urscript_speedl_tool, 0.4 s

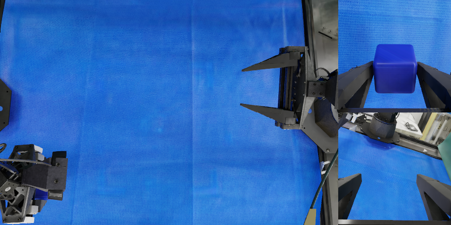R 173 545 161, -100 5 2, 0 -31 95, 56. L -244 713 -32, 20 96 -19, 3 -20 -98, 41. Camera 801, 5 98 20, 100 -5 0

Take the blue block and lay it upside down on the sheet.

speedl(in_tool([-0.064, -0.025, 0.038, 0.02, 0.01, -0.22]), a=5) # right
rq_move(0) # right
speedl(in_tool([0.120, -0.067, -0.024, -0.25, 0.53, -0.38]), a=5) # left
rq_move(255) # left
